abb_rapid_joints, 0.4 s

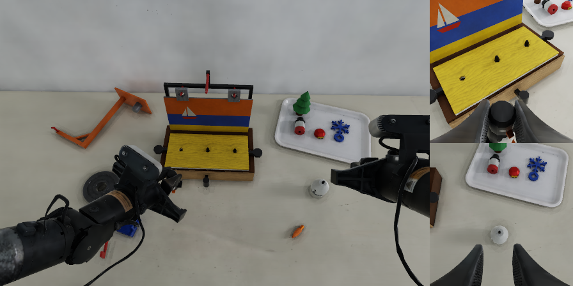R joints 9 68 -48 -8 34 14, 326 -266 235, 64 0 -77, 1 -100 0, 25. L joints -34 94 -35 -5 -22 10, 351 82 140, 72 -44 -54, -56 -82 -8, 22. Camera 91 -20 628, 58 2 -81, 4 -100 0
T_ROB_R: MoveAbsJ [9.4,68.3,-48.4,-8.4,33.8,14.4], vmax, fine, tool0;
T_ROB_R: g_MoveTo 24.9;
T_ROB_L: MoveAbsJ [-33.8,94.2,-35.3,-5.3,-22.3,10.1], vmax, fine, tool0;
T_ROB_L: g_MoveTo 21.7;

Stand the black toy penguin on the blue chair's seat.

T_ROB_R: g_MoveTo 25.1;
T_ROB_L: MoveAbsJ [-34.3,84.8,-23.0,-3.5,-24.7,12.5], vmax, fine, tool0;
T_ROB_L: g_MoveTo 16.6;
